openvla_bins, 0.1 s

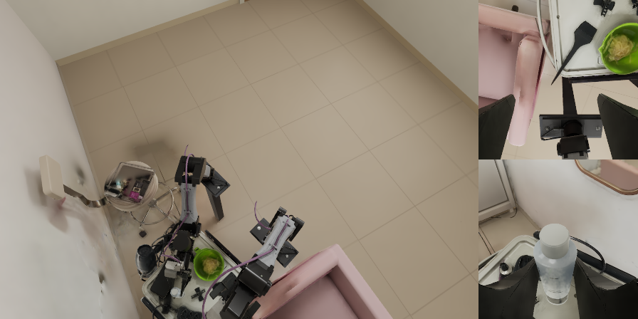R -237 502 1039, -17 91 -38, -99 -16 6, 35. L -9 467 921, -32 66 68, -70 -65 31, 87. Camera 1342, 0 -42 -91

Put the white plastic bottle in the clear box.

123 109 132 135 138 137 48 128 128 128 128 128 128 255
